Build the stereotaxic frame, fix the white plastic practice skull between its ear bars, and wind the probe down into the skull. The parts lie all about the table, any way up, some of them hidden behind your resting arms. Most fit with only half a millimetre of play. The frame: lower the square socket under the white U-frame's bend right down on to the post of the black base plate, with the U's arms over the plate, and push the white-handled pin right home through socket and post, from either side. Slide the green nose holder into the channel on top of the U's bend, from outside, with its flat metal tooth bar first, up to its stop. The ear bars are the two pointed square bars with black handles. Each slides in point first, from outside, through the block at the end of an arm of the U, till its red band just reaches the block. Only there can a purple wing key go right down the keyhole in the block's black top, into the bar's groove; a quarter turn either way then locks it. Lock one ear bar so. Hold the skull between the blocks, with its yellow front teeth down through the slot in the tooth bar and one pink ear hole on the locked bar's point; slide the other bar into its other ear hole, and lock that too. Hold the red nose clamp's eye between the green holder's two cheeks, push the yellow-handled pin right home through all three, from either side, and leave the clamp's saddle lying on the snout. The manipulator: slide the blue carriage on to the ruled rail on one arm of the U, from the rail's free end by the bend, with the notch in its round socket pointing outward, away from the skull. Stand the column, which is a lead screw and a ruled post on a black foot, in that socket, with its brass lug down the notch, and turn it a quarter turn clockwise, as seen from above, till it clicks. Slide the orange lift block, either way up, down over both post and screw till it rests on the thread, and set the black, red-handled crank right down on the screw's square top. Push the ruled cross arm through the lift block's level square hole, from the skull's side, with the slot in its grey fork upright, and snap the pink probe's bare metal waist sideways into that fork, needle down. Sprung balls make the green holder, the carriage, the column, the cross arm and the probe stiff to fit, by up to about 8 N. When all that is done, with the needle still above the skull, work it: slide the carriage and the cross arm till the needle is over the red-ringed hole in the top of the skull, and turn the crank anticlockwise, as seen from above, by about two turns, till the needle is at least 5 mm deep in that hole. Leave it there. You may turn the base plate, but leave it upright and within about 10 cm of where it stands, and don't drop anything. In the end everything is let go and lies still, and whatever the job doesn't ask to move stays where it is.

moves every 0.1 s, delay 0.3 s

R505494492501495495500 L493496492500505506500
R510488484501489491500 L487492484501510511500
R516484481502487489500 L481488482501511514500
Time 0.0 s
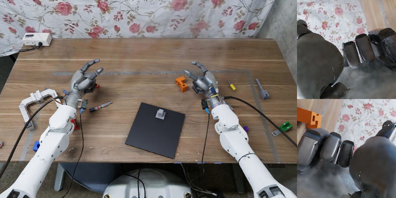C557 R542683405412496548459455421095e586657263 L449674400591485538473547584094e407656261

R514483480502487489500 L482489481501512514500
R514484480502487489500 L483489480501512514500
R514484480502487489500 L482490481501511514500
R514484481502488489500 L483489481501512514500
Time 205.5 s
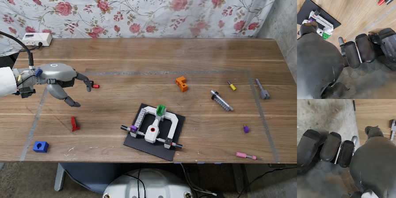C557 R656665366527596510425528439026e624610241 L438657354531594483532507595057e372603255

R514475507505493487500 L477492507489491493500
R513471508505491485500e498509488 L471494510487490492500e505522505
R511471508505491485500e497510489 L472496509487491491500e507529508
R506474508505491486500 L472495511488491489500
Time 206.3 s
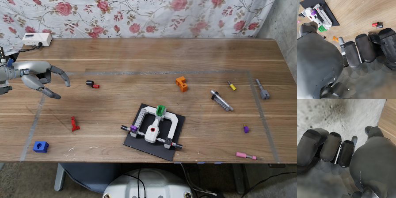C557 R663643374556575534460561432026e623614234 L419654359556575464515534593057e375616259

R492485503503489487500 Le503509501
R489488503502488487500 L501497501
R488489502502488487500 L500498500
R485493501501488487500e498503492
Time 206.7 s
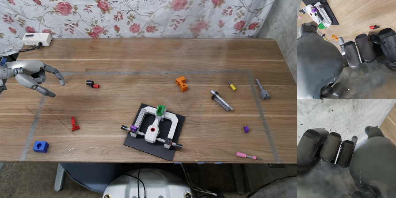C557 R659635377563561548485570430026e623613230 L417655360558573464514535593057e376618261

R483496500501488487500e498503492
R480500499501487488500
R479502497500487488500
R478509494499487488500
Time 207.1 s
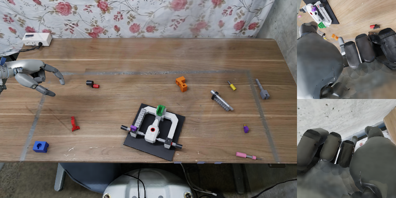C557 R652631378563547561512572432026e623613227 L417654360558573464514535593057e376619261

R477510494499487488500
R476516492498487488500
R475518491498486488500
R476521489497486489500
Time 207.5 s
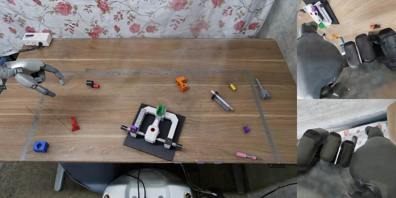C557 R641633377557536574539568438026e623612224 L417654360558573464514535593057e376619261

R477523488497487490500 Le502505501
R486516492498492494500 Le502505501
R486518491498492494500 L501498501
R482522488497489492500
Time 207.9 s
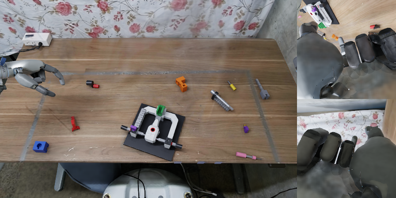C557 R630640373546529584561558447026e623611223 L417655360558573464514535593057e376619261

R484523488497491494500
R487523488497492494500
R484527485496490493500
R485527485496491493500
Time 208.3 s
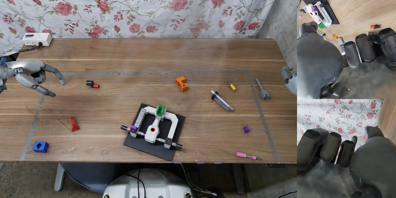C557 R624647369537528589573551454026e623610222 L417654360558573464514535593058e377620261

R487528484496492494500
R486529483496491494500
R486531482496490493500
R488531482496490494500
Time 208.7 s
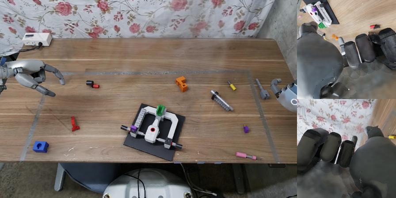C557 R617657363528528592583541462026e623609222 L417654360558573464514535593058e377620261

R490532481495491494500
R490533481495492494500e499504501
R493522487497495496500e499505500
R495520487497495497500
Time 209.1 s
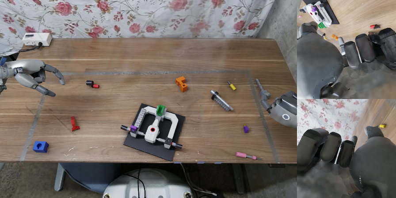C557 R612669356517531593591531473026e623608223 L417654360558573464514535593058e377620261

R494525484497493496500
R493532481496492495500
R496522487497495497500
R497522488497495497500
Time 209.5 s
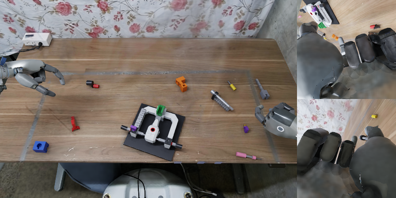C557 R608678350510535593595525481026e623609223 L417654360558573464514535593058e377620261

R497527486497494496500
R497532482496494496500
R498523487497496497500
R498518490497497497500
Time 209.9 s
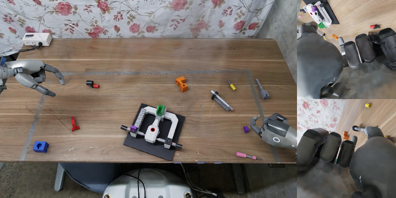C557 R606688344504538592597519488026e623610226 L417654360558573464514535593058e377620261

R498517491498497498500
R499516492498497498500e498508502
R500514492498497498500
R500510495
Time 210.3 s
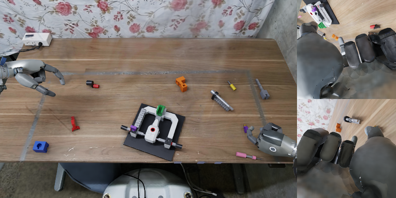C557 R605697340501542591599515493026e623611227 L417654360558573464514535593058e377620261

R500509496499499499500
R500508496499498499500
R500507497
R500507496499499499500
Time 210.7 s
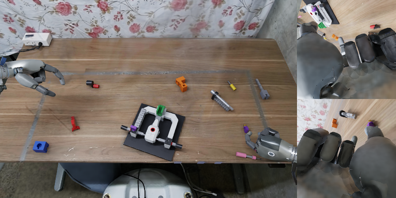C557 R605701337499544590599513495026e623613228 L417654360558573464514535593058e377620261

R499508496499499499500
R500505498
R500502499
R501500500
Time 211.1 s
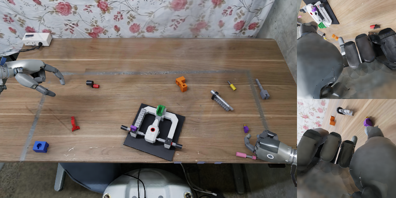C557 R604704336497545589599512497026e623613229 L417654360558573464514535593058e377620261

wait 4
R499506508
R498513517
R498515520
R499514517
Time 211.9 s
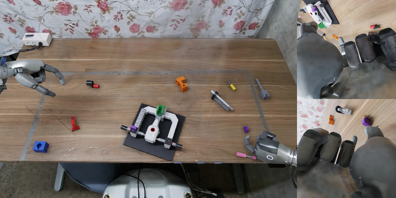C557 R604705337497545589599511497026e623615231 L417654360558573464514535593058e377620261

R499512512
R499510509500500500500
R499508508
R500507507
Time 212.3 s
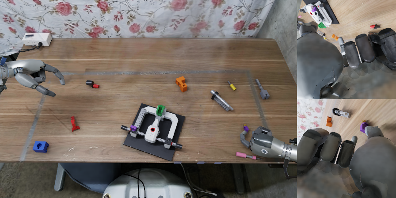C557 R604710344497544590599511498026e622620236 L417654360558573464514535593058e377620261

R500506506
R500506505
R499506504
R499505503
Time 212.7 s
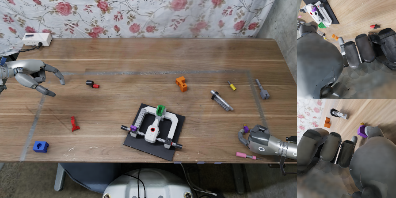C557 R604713347497544590599511498026e620624239 L417654360558573464514535593058e377620261

R499505502
R500504502
R500503501
R500502500e502497504
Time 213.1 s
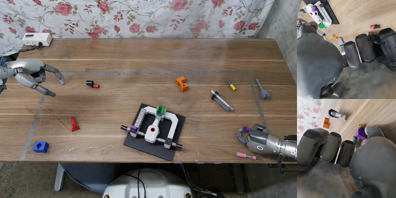C557 R604714348497544590599511498026e620626240 L417654360558573464514535593058e377620261

R499502499e502496503
R500502499500500500472
R500501499500500500472
R500500500500500500495
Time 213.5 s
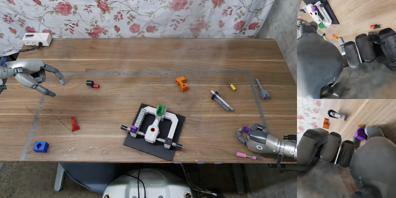C557 R604715349497544590599511498026e619626241 L417654360558573464514535593058e377620261

R500500500500500500495
R500500500500500500495
hold
hold
hold
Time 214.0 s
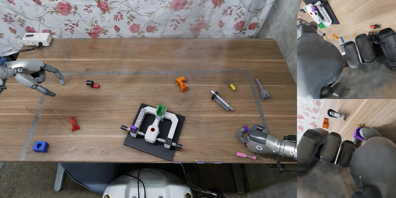C557 R604715348497544590599511498007e620626241 L417654360558573464514535593058e377620261

hold
R500497500
R500494500
R500485500
R500478500
R499468500
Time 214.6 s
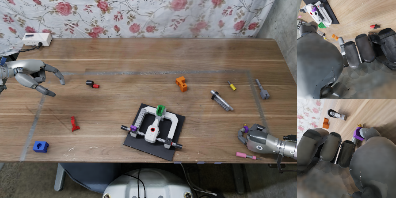C557 R604714348497544590599511498007e621623241 L417654360558573464514535593058e377620261

R498462499
R498475499
R498492499e500498494
Re499506494
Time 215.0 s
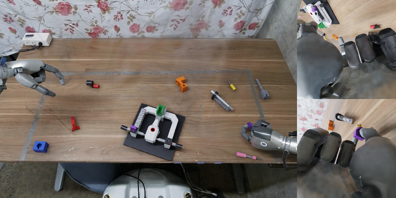C557 R604702349498544590599511497007e623616240 L417654360558573464514535593058e377620261

hold
R500496503
R500498501
hold
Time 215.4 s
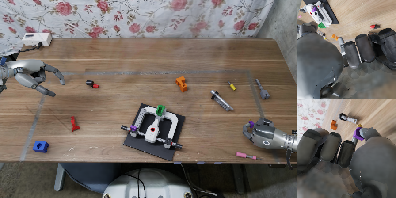C557 R604701348497544590599511498007e624612239 L417654360558573464514535593058e377620261

hold
hold
hold
R485498497494501501495
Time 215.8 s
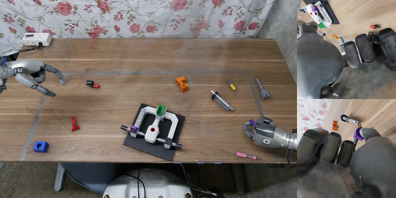C557 R603700349497544590599511498007e624611239 L417654360558573464514535593058e377620261

R471495493487502503495
R471492495490501503495
R471491496490501503495e500501492
R468493494487502503495e499504493
R472489499491501503495
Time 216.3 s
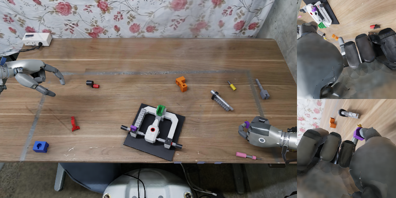C557 R596699347498554584599513494007e625608238 L417654360558573464514535593058e377620261

R471487500491501503495
R468492496487502503495
R472493496490501502495e499506505
R473494495490501502495e499510506
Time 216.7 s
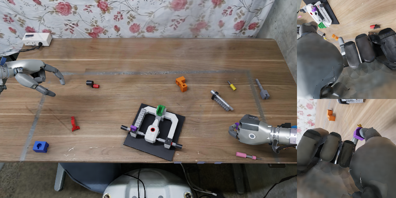C557 R585697344498568573598516488007e625608237 L417654360558573464514535593058e377620261

R467493495488502504495
R472492497491500503495
R474495495490501502495
R470496492486502503495e499499521
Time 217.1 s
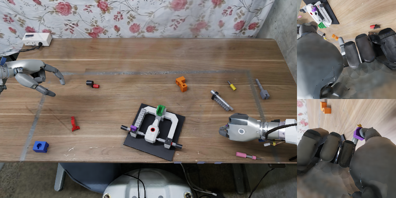C557 R572694341496580560597518482007e625608241 L417654360558573464514535593058e377620261

R475496495489501502495e499505517
R474496496490501502495
R469495493487502503495
R476497494489501502495e497514517
